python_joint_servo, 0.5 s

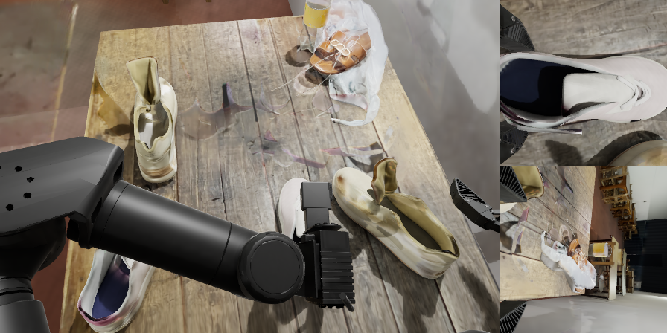R joints 31 -10 -53 -160 -38 59 29, 368 -350 201, 93 22 -31, 23 -97 -1, 108. L joints 81 162 67 -133 164 -17 74, 269 -42 47, 17 -4 -98, -18 -98 1, 80. Camera 159 77 714, 46 -7 -89, -15 -99 0
right.servo_j([0.538, -0.180, -0.933, -2.785, -0.657, 1.025, 0.515])
right.gripper.move(0.108)
left.servo_j([1.421, 2.830, 1.177, -2.313, 2.854, -0.295, 1.288])
left.gripper.move(0.080)

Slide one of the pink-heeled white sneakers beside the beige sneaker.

left.servo_j([1.386, 2.731, 1.163, -2.208, 2.874, -0.138, 1.246])
left.gripper.move(0.064)
